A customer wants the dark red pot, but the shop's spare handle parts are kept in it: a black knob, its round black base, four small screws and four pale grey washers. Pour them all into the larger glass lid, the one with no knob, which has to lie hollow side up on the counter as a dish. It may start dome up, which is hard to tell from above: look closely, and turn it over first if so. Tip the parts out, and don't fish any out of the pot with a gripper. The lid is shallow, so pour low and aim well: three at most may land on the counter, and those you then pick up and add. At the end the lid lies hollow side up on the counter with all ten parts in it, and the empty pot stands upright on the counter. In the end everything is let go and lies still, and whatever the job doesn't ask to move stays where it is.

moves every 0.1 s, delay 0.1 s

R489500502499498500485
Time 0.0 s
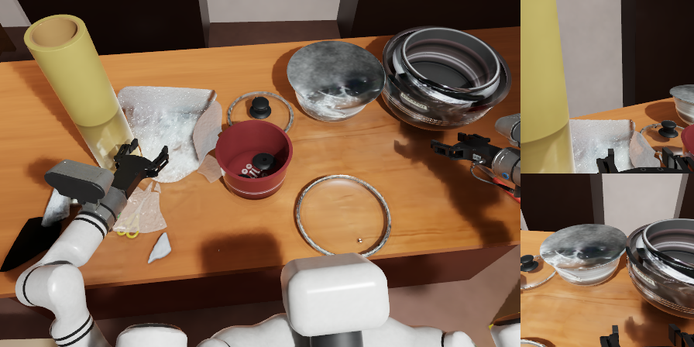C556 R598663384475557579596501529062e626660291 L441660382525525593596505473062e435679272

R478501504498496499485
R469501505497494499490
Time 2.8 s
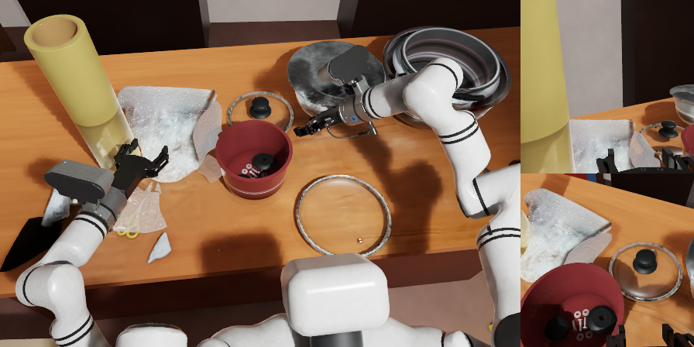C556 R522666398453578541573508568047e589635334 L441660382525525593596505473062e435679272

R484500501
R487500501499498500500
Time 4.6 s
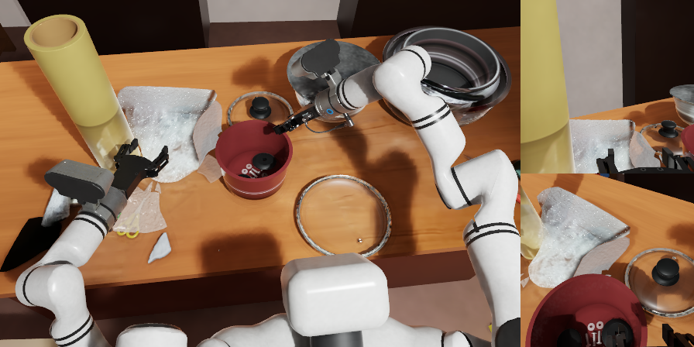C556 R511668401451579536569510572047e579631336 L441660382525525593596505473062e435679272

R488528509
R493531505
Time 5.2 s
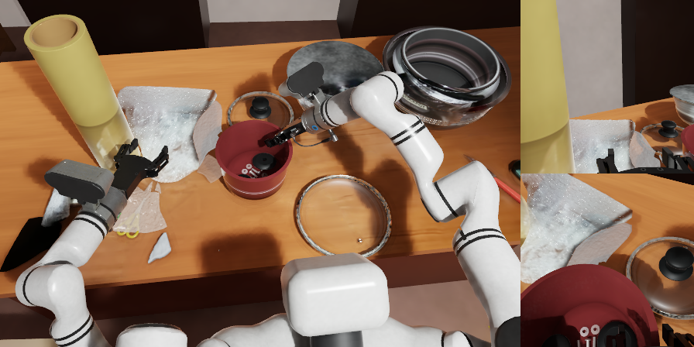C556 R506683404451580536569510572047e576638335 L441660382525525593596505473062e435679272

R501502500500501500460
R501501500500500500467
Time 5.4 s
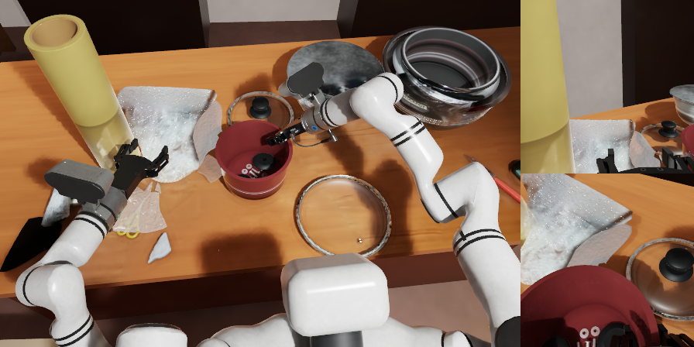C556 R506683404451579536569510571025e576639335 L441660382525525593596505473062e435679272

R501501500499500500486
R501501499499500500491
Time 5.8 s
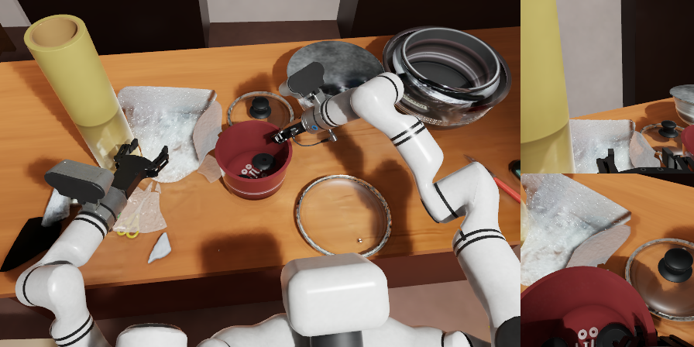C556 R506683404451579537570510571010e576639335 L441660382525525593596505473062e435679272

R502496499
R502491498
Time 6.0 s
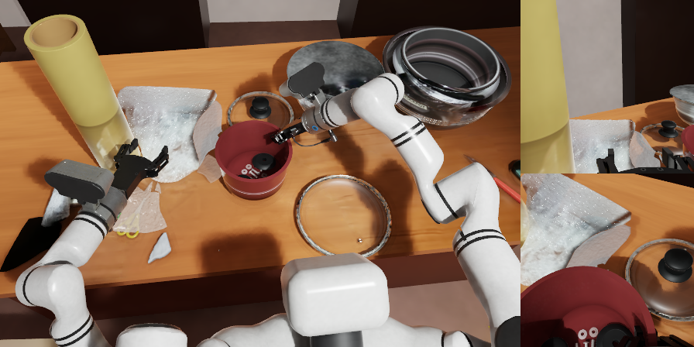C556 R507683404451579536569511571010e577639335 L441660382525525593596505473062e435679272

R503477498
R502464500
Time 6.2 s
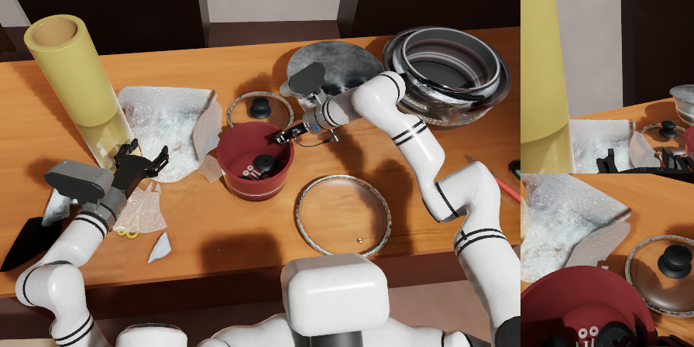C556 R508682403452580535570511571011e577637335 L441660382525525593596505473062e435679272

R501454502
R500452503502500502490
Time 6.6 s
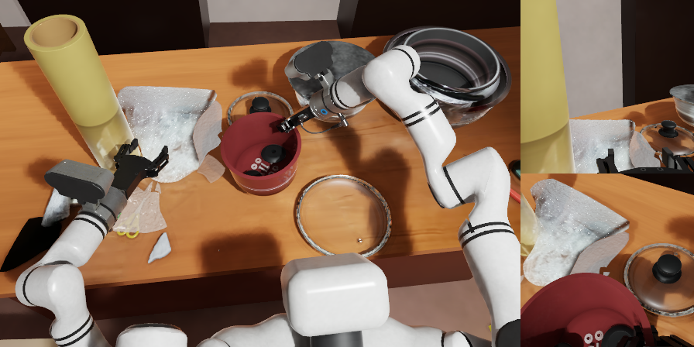C556 R510669402453581535570510571012e577629336 L441660382525525593596505473062e435679272

R496492503
R496492503
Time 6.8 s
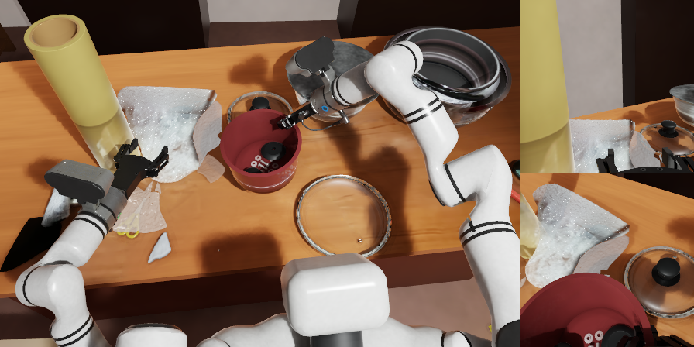C556 R510668402453581535570510571012e577628336 L441660382525525593596505473062e435679272

R495491503
R495491503
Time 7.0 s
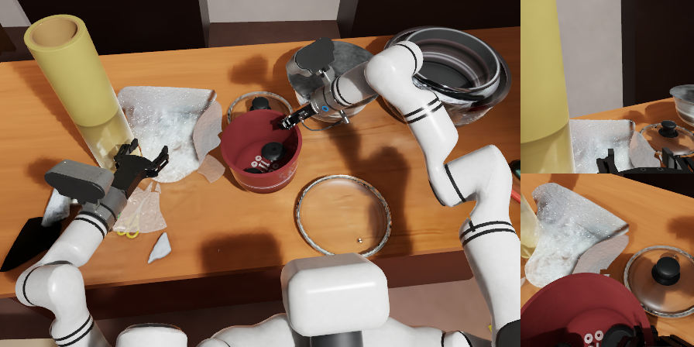C556 R510668402453581534570510571012e577628336 L441660382525525593596505473062e435679272

R496493503
R498495502
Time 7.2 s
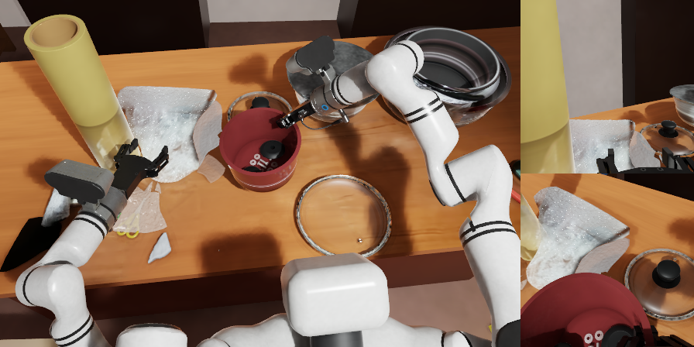C556 R510667402452580535569511571012e577628336 L441660382525525593596505473062e435679272

R499497501
hold
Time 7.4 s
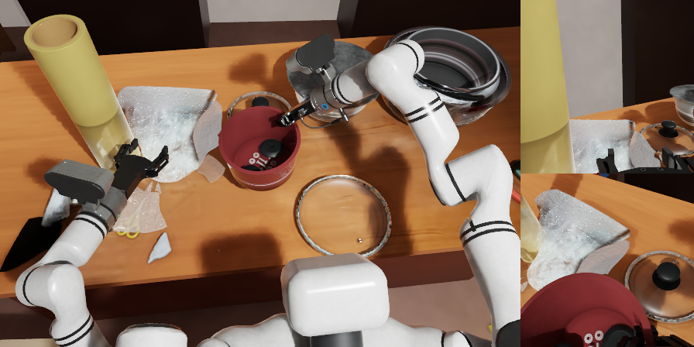C556 R509666403451580535569511571012e577628336 L441660382525525593596505473062e435679272

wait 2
R504496497504497498490
R510492494508494497490
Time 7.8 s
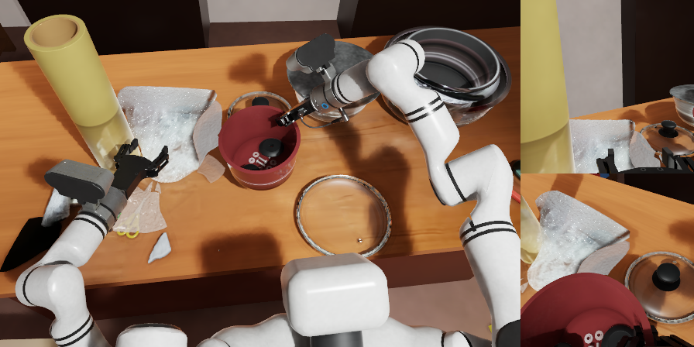C556 R509666402451579536569510572012e577628336 L441660382525525593596505473062e435679272

R519490492511492495490
R524489491513490494490
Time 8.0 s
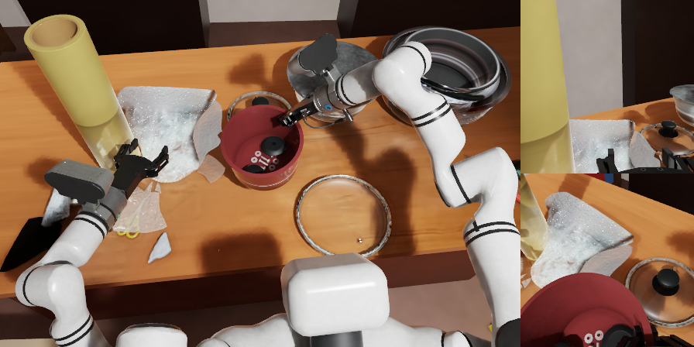C556 R511663401451578539565503576012e581630336 L441660382525525593596505473062e435679272

R524486490514489494490
R525485490514490494490
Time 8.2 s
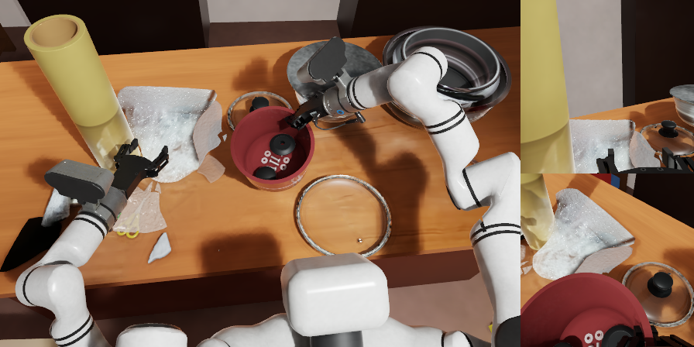C556 R515660398450576543558492581012e586631335 L441660382525525593596505473062e435679272

R525485491515490494490
R525487492515490494490
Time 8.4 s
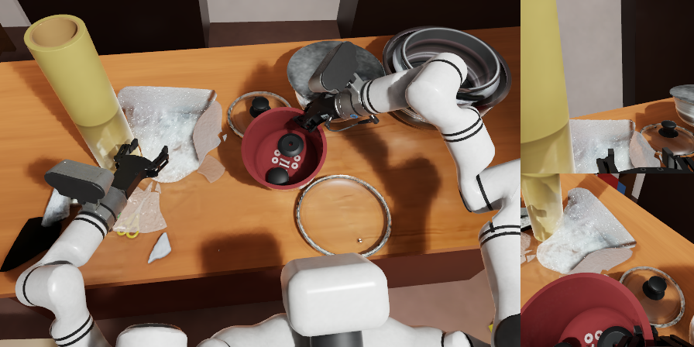C556 R519656396450573546550481584012e591633334 L441660382525525593596505473062e435679272

R525489492515490494490
R525490492514490494490
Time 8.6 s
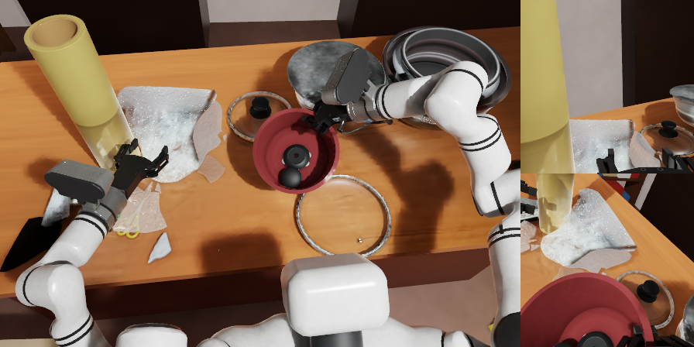C556 R523653394448570550542470586012e597634333 L441660382525525593596505473062e435679272

R525493492514490494490
R525495492515490494490
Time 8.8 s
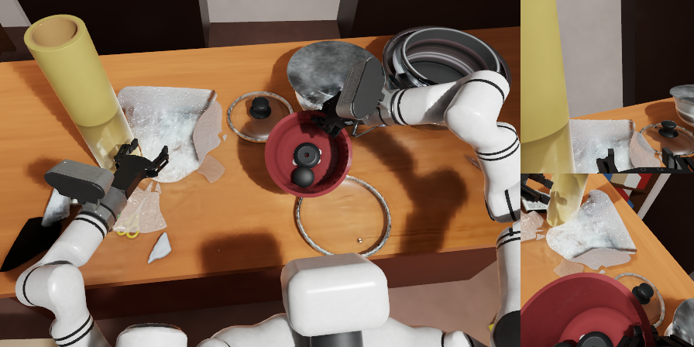C556 R527651391447567553533459585011e602636330 L441660382525525593596505473062e435679272

R525496492515490494490
R524496492514491495490
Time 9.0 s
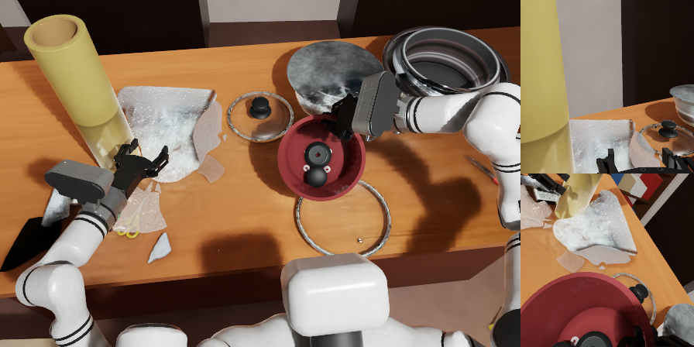C556 R532650389445563555523448582011e607638327 L441660382525525593596505473062e435679272

R523496493514491495490
R522497493515490495490
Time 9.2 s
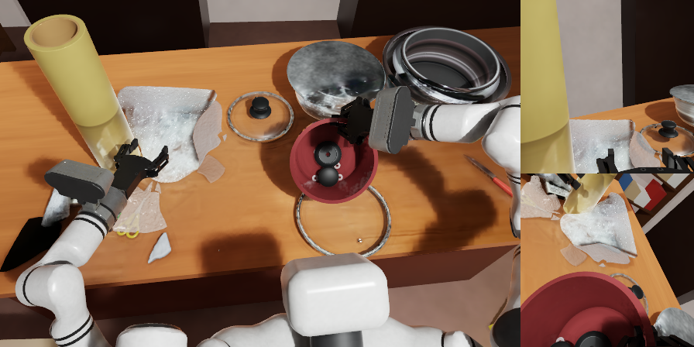C556 R536649386443560557514439578011e612641323 L441660382525525593596505473062e435679272

R517498493515490497490
R513499492514491498490
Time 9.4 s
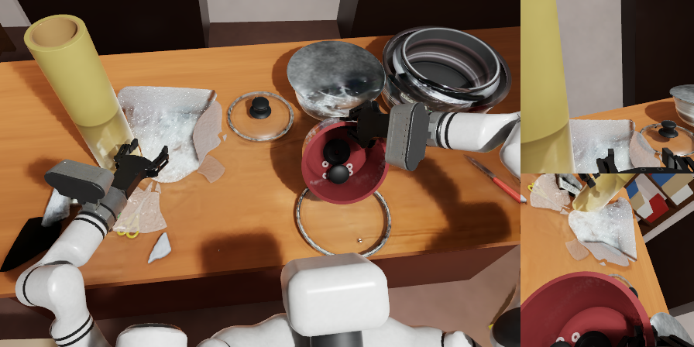C556 R540648384441555558505430571011e616644319 L441660382525525593596505473062e435679272

R505500492514490500490
R501501492514490501491
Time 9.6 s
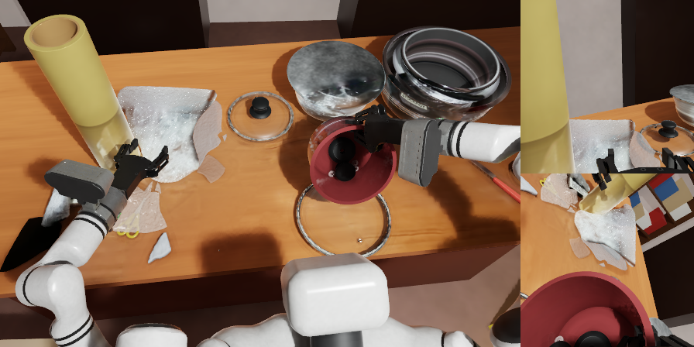C556 R541647382437550559498422563011e619649314 L441660382525525593596505473062e435679272

R496504492514490503491
R492505492514489504491
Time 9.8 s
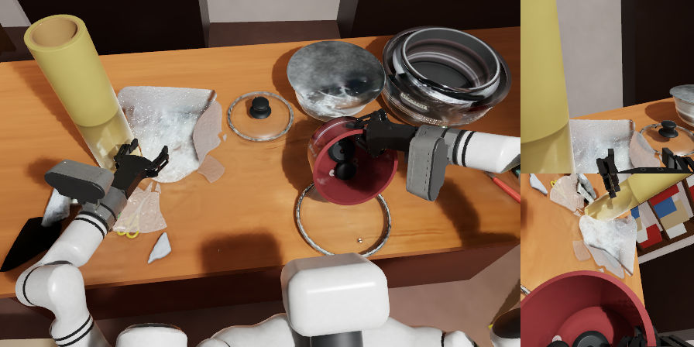C556 R541648380432544559492416554010e619654309 L441660382525525593596505473062e435679272

R491506492514490505491
R492505492514491506491
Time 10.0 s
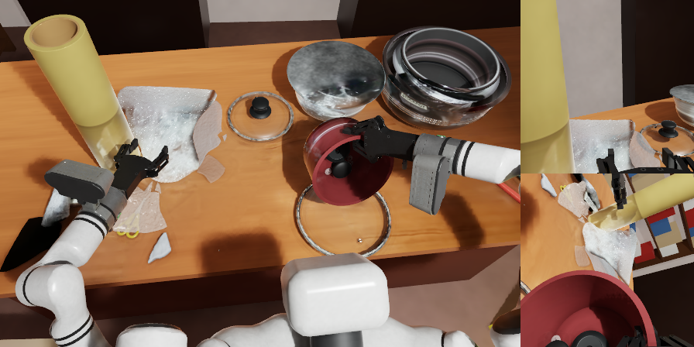C556 R539649378426536557489410543010e618661304 L441660382525525593596505473062e435679272

R496505492514493507491
R498504492515494508491
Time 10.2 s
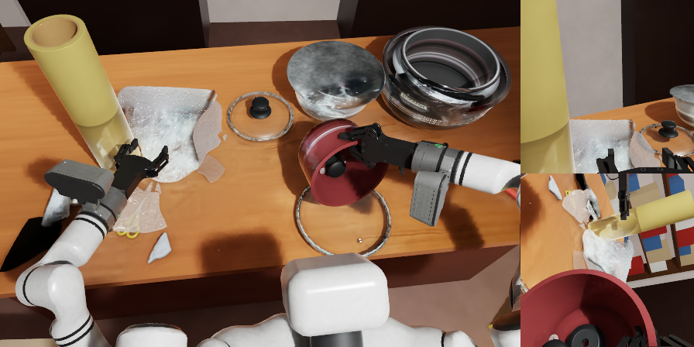C556 R537650376421528555488406531010e615668299 L441660382525525593596505473062e435679272

R501505491515496509491
R502505490515497510491
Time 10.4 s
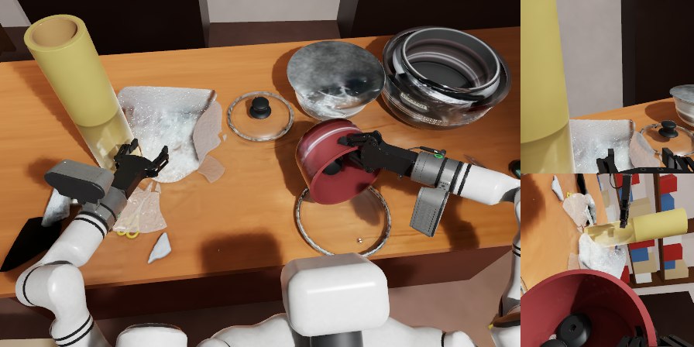C556 R537651374418518554490402518010e611674293 L441660382525525593596505473062e435679272

R504505487514498509491
R505505484513499509491
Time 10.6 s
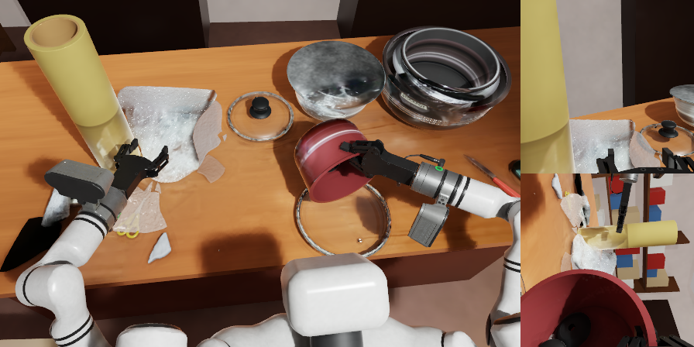C556 R538652372416508554495400505010e605679286 L441660382525525593596505473062e435679272

R505506482513499509491
R505505482512500509491
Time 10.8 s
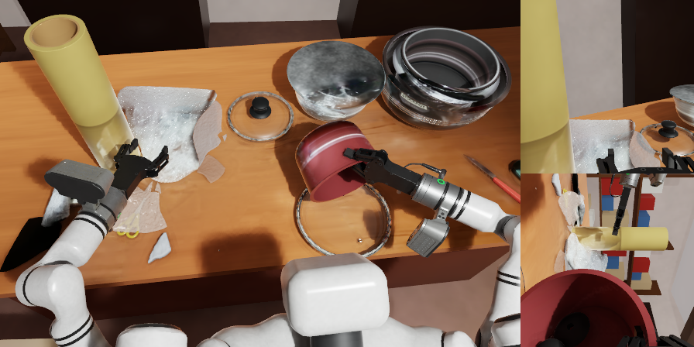C556 R539654369415498553499400494010e600682280 L441660382525525593596505473062e435679272

R504503481511500508491e491505474
R503502481510499507490e498501477
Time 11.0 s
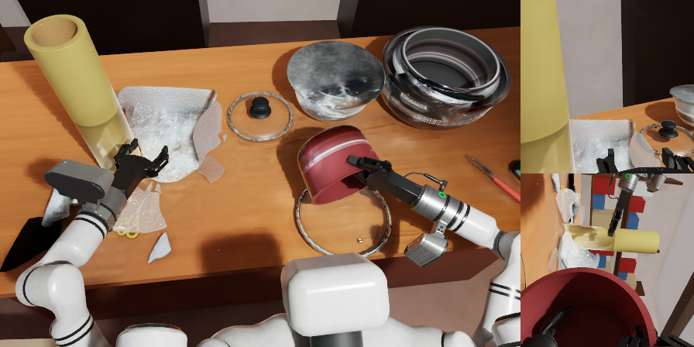C556 R540655365416489553503401485011e596684276 L441660382525525593596505473062e435679272

R506502482509499507490
R505502483510499506490
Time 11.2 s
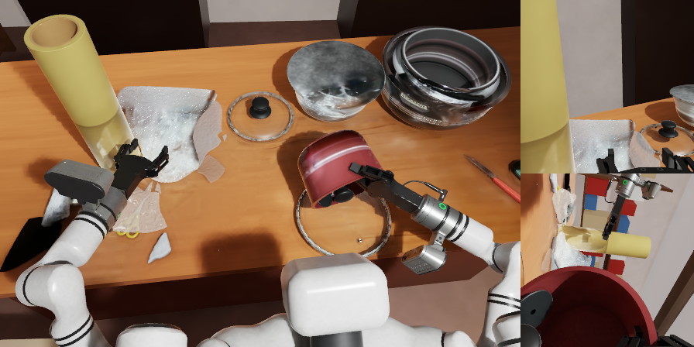C556 R542656362417483552506403477012e595684271 L441660382525525593596505473062e435679272

R503500479511498507490e497500489
R504500479511498507490e501499489
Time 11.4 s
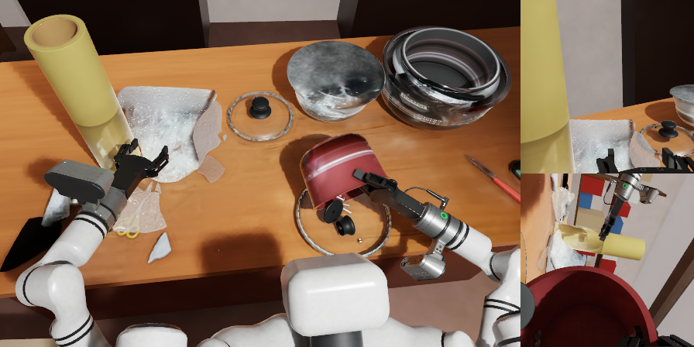C556 R543657359417476551509405469012e594685269 L441660382525525593596505473062e435679272

R506503477511498507490
R506503476513498507490
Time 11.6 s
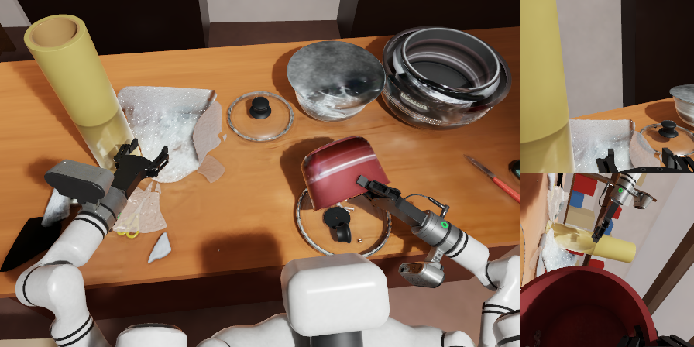C556 R544658356418469548512408462012e594685268 L441660382525525593596505473062e435679272

R506502473515498508490
R506502473516498508490e505499504
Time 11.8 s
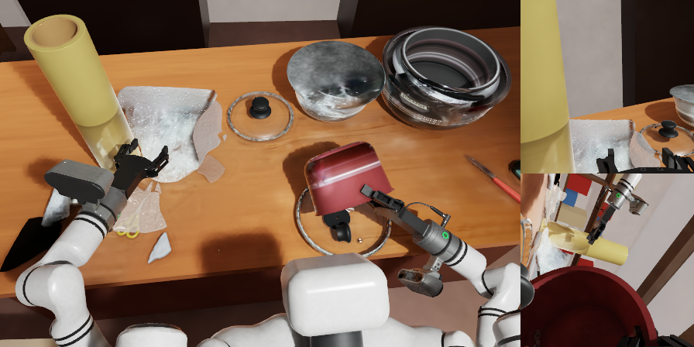C556 R546660352419462545515413453012e593685268 L441660382525525593596505473062e435679272

R506503471516497509490e509498507
R508504470516497508490
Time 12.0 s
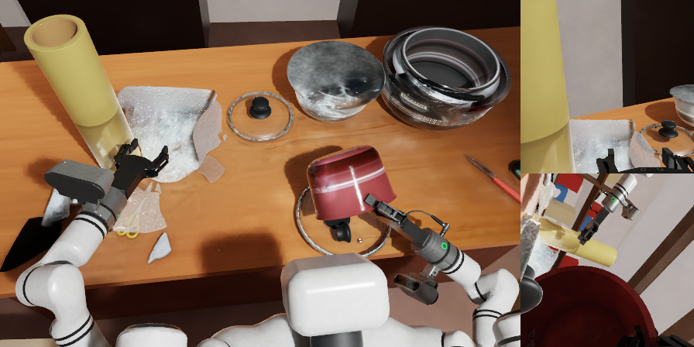C556 R547661347421453540519420444012e593685269 L441660382525525593596505473062e435679272

R504500481510498506490
R500495489504498503490
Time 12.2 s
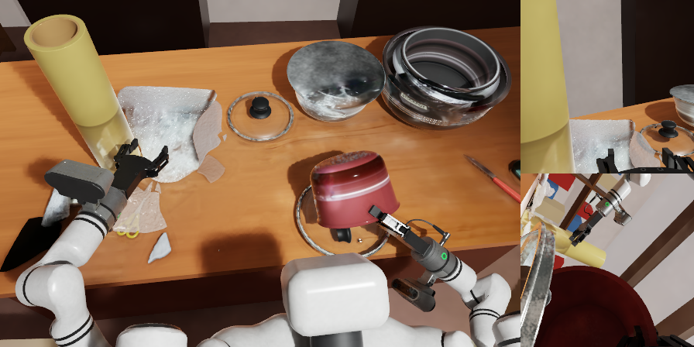C556 R549663343423447535522425437012e595684271 L441660382525525593596505473062e435679272

R499494493502499502490
R499495493502499502490
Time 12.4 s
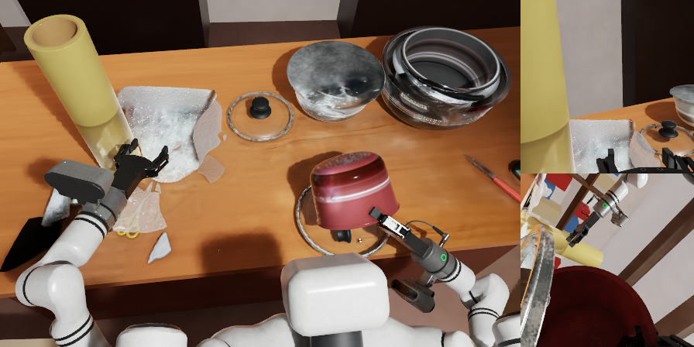C556 R549663343423447535523426437012e595685272 L441660382525525593596505473062e435679272

R497489498497498499490
R495482503491498497490
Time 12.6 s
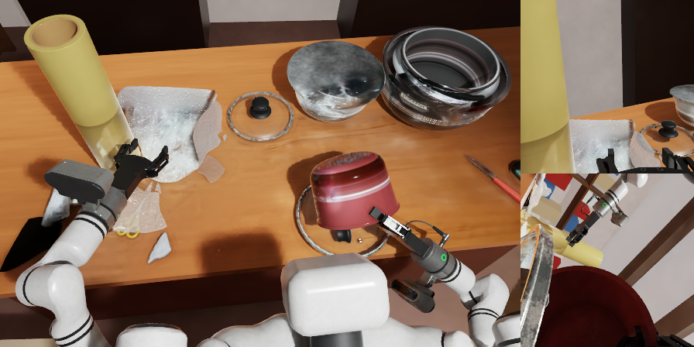C556 R549662343423447535523425438012e594685271 L441660382525525593596505473062e435679272

R494479509487500494490
R493480512484501493490e521490472
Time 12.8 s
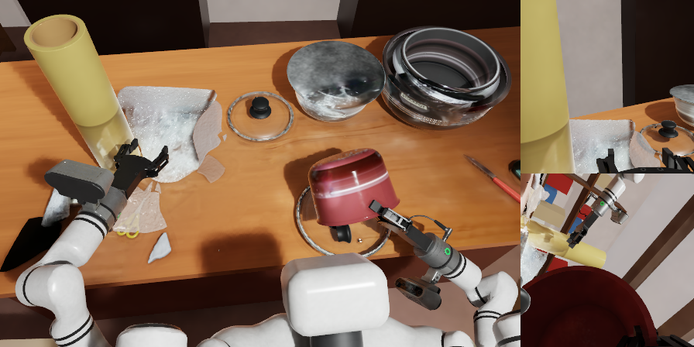C556 R548658345421453539522419446012e595684267 L441660382525525593596505473062e435679272

R493478512485501492490e530486478
R494478513484500492490
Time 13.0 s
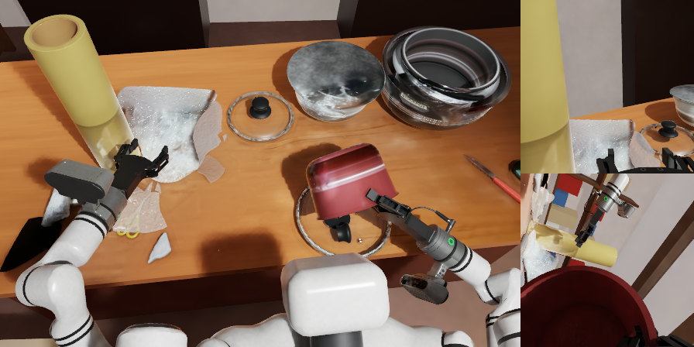C556 R546654349419462545517411457012e599682262 L441660382525525593596505473062e435679272

R492479515484500492490
R490481515484499492490
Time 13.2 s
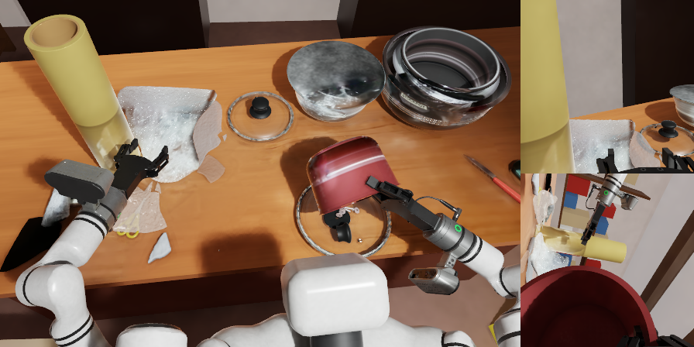C556 R546650353418472550513406470012e606679260 L441660382525525593596505473062e435679272

R490481516485499491490
R489482517485499491490
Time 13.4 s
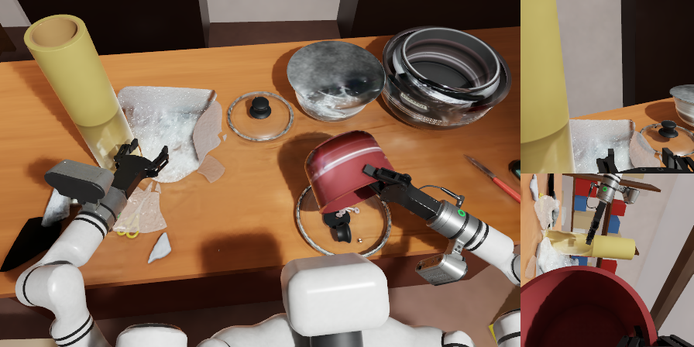C556 R544646356417483553509402483012e614674262 L441660382525525593596505473062e435679272

R489483518484499490490
R491484519485500490490
